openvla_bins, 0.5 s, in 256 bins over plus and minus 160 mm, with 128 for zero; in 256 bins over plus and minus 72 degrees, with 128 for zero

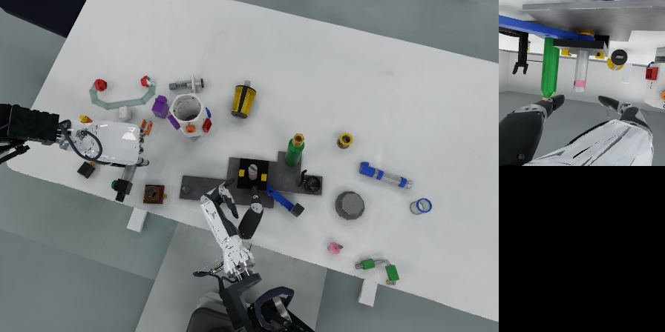R -14 39 680, 41 -77 49, -91 -34 23, 40, tips 0 98 197, -1 168 206, -11 117 143, -31 122 144, -48 129 144. L -257 -2 744, 0 43 90, 100 0 0, 22, tips 26 104 197, 28 158 206, 31 119 145, 49 121 142, 66 128 140. Camera 760, -2 -27 -96

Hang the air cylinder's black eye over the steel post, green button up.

134 125 105 163 168 97 124 128 128 128 128 128 128 128 128 128 128 128 128 128 128 128 155 115 68 144 143 137 0 128 128 128 128 128 128 128 128 128 128 128 128 128 128 128
